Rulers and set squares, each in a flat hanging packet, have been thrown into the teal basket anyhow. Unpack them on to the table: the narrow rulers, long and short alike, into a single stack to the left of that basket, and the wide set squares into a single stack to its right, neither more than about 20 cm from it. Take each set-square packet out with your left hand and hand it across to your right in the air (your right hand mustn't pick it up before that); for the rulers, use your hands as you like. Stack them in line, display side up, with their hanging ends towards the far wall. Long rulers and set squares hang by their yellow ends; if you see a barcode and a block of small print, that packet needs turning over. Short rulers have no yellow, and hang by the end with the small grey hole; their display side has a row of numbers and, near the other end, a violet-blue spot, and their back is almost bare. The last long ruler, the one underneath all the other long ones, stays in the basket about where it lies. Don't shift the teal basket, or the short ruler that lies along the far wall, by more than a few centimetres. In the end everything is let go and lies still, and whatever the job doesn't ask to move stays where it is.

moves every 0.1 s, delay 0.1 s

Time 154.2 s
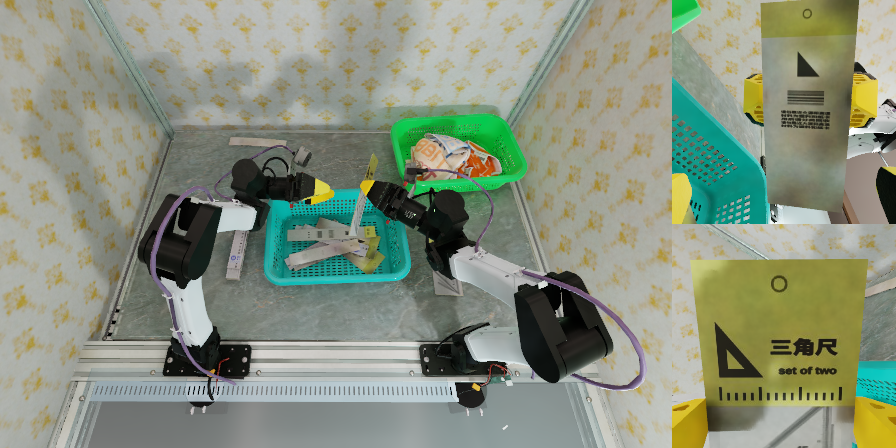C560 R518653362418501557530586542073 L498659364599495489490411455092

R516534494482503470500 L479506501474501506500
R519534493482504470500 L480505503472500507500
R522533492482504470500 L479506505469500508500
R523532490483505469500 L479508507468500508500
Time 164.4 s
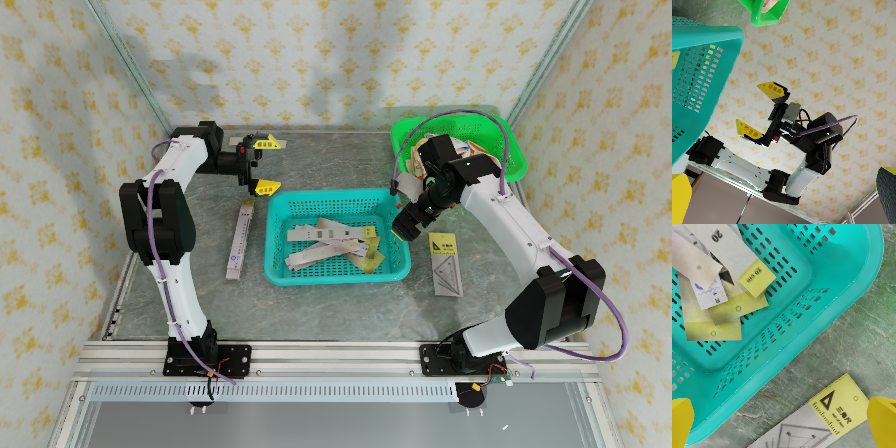C560 R544673353478595520563499578092 L467659383599510502508415553092

R460496498498482499500
R463496497498484499500
R461499497498483499500
R460500496498482498500
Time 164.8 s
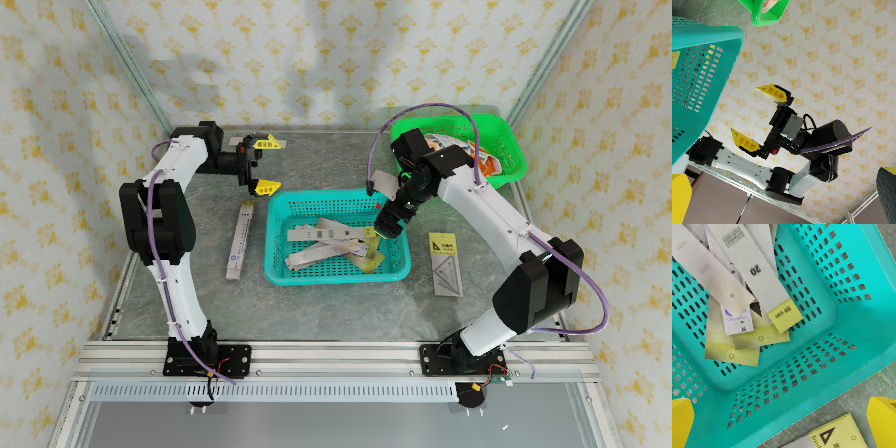C560 R532672355475595517549497587092 L467659383599510502508415553092

R464500496498483499500
R461501495498482498500
R460501495498481498500
R464500495498483498500
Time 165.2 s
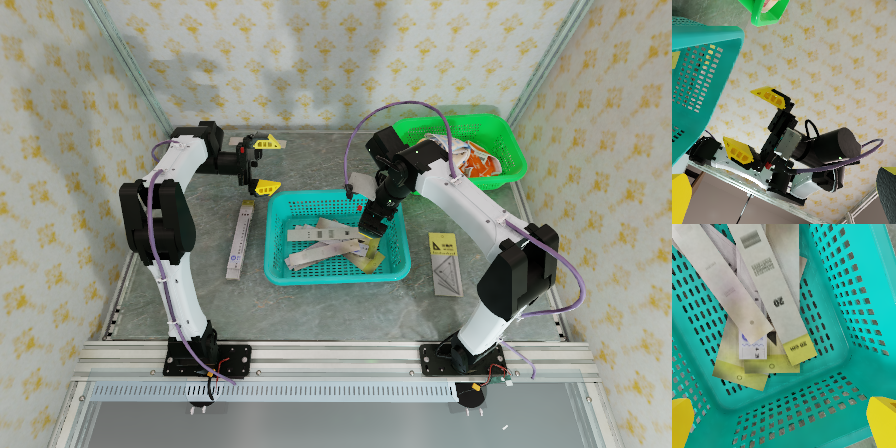C560 R521673356474596513533496594092 L467659383599510502508415553092

R466500494498483498500
R472498493498485498500
R473497494498486498500
R476498492497487498500
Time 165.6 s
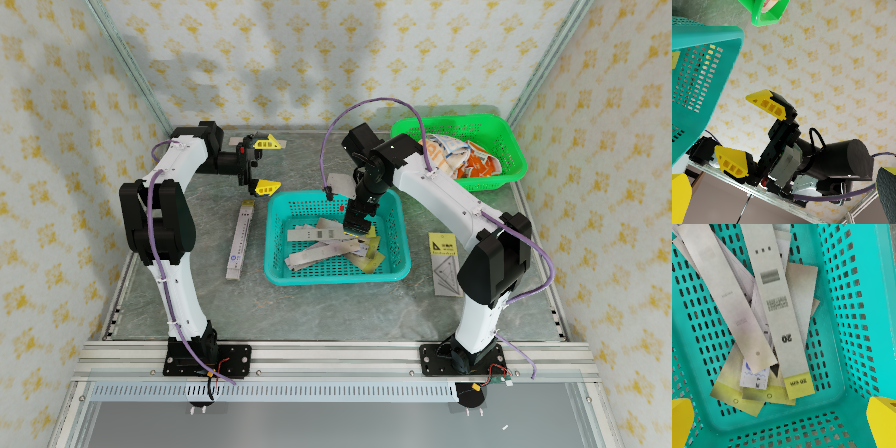C560 R510672357472596511518494598092 L467659383599510502508415553092

R484500491496490497500
R487500490496491497500
R489499490496492498500
R489498490496493498500
